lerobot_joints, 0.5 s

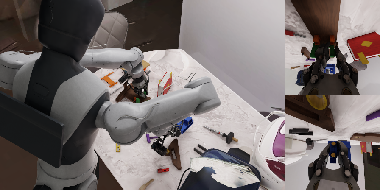R joints 23 -50 -71 -123 -99 -35 54, 368 -289 67, 60 -18 -78, 25 97 -3, 19. L joints 17 -90 -10 -46 -125 49 46, 508 -32 60, 10 -22 -97, 97 -18 14, 13. Camera -613 -669 1398, 60 35 -72, 50 -87 0
{"right_j1.pos": 23.2, "right_j2.pos": -49.9, "right_j3.pos": -70.6, "right_j4.pos": -123.2, "right_j5.pos": -99.3, "right_j6.pos": -34.8, "right_j7.pos": 53.6, "right_grip.pos": 16, "left_j1.pos": 17.2, "left_j2.pos": -89.6, "left_j3.pos": -9.6, "left_j4.pos": -46.3, "left_j5.pos": -125.0, "left_j6.pos": 49.4, "left_j7.pos": 46.2, "left_grip.pos": 11}

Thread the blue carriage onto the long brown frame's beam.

{"right_j1.pos": 23.2, "right_j2.pos": -49.9, "right_j3.pos": -70.6, "right_j4.pos": -123.2, "right_j5.pos": -99.3, "right_j6.pos": -34.8, "right_j7.pos": 53.6, "right_grip.pos": 0, "left_j1.pos": 14.8, "left_j2.pos": -88.3, "left_j3.pos": -6.1, "left_j4.pos": -44.4, "left_j5.pos": -123.6, "left_j6.pos": 52.6, "left_j7.pos": 35.9, "left_grip.pos": 0}
